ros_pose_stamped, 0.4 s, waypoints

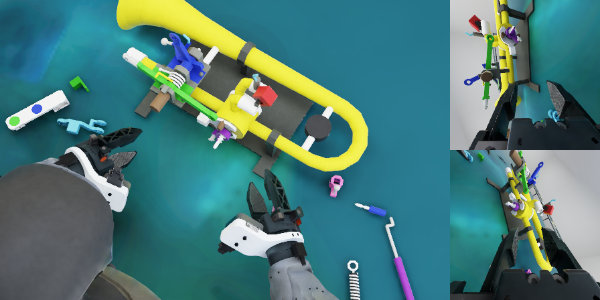R 272 -118 114, 78 61 -15, 45 -39 80, 36. L 263 95 73, 79 -42 -46, -46 9 -88, 47. Camera 6 -175 949, 33 14 -93, 40 -92 0
right_pose: {position: {x: 0.2723, y: -0.1176, z: 0.1138}, orientation: {x: 0.525, y: 0.545, z: 0.647, w: 0.093}}
right_gripper: {position: 0.0357}
left_pose: {position: {x: 0.2626, y: 0.0953, z: 0.0728}, orientation: {x: -0.489, y: 0.700, z: -0.463, w: 0.238}}
left_gripper: {position: 0.0474}

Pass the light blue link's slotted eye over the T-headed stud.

right_pose: {position: {x: 0.2723, y: -0.1174, z: 0.1136}, orientation: {x: 0.525, y: 0.545, z: 0.647, w: 0.092}}
right_gripper: {position: 0.0367}
left_pose: {position: {x: 0.2512, y: 0.1359, z: 0.0762}, orientation: {x: -0.370, y: 0.822, z: -0.299, w: 0.312}}
left_gripper: {position: 0.0483}
